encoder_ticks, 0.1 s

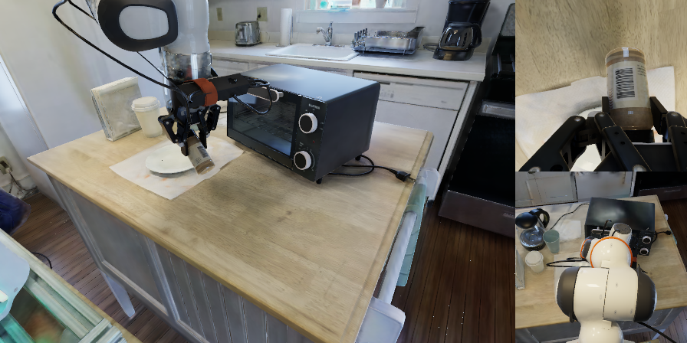R joints -11 -1 -8 -148 12 144 -101, 416 -118 105, 1 13 -99, -96 28 2, 45. Camera 10 -557 395, 71 46 -53, 53 -85 -4
1923,2034,1963,362,2185,3692,896,45

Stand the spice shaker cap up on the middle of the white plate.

1924,2060,1962,386,2419,3650,697,5
